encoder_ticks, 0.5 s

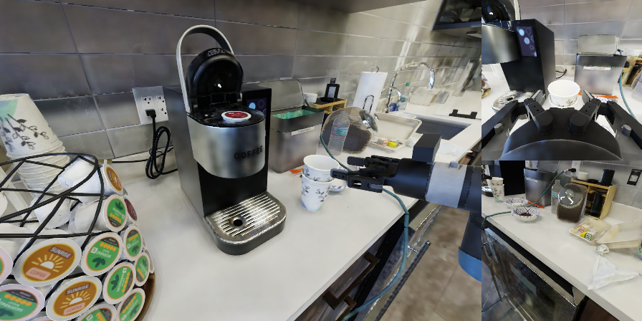R joints -177 -64 139 -242 -85 -1, 540 182 162, 97 13 -22, 14 -99 0, 85. Camera 343 615 397, 73 -49 -47, -56 -83 0
32,1316,3631,-707,1079,2034,85

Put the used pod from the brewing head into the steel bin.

196,1050,3453,-25,937,2100,85
